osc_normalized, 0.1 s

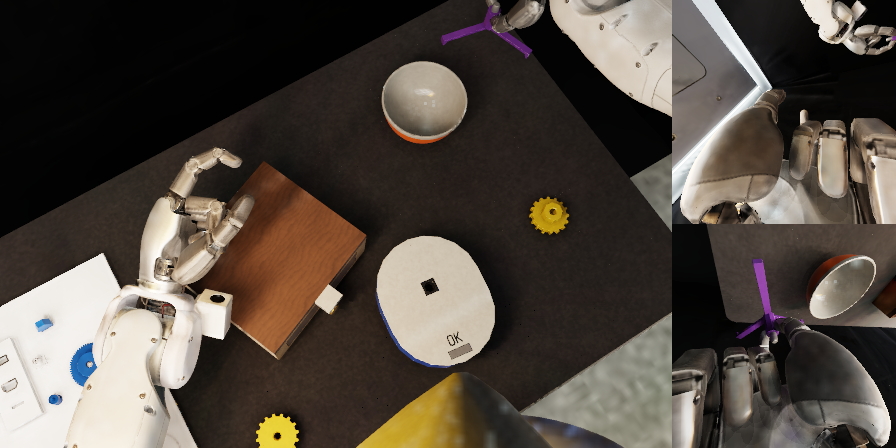R 609 -458 118, 9 15 -98, -87 50 0, 16, tips -41 -81 193, -38 -106 196, -22 -78 99, -2 -81 93, 16 -87 81. L 499 -11 263, -12 -92 37, 95 -21 -22, 40, tips -46 72 192, -45 126 198, -20 79 100, 0 81 94, 18 85 83. Camera 222 31 955, 26 -15 -95, -50 -86 0

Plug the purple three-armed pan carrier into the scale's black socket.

[-0.005, 0.031, 0.005, 0.041, 0.003, 0.015, 1.00, 0.000, 0.000, 0.000, 0.000, 0.000, 0.000, 0.000, 0.000, 0.000, 0.000, 0.000, 0.000, 0.000, 0.000, 0.000, 0.000, 0.000, 0.000, 0.000, 0.000, 0.000, 0.17, 0.000, 0.000, 0.000, 0.000, 0.000, 0.000, 0.000, 0.000, 0.000, 0.000, 0.000, 0.000, 0.000, 0.000, 0.000]
